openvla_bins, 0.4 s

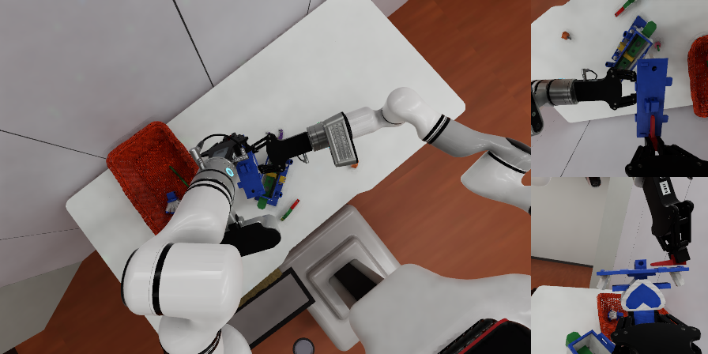R -29 -37 603, -93 32 18, -35 -92 -19, 30. L -66 -71 504, 2 -48 88, -93 31 19, 9. Camera 825, 0 -9 -100

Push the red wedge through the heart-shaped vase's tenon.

128 128 128 128 128 128 0 128 128 129 128 127 130 0
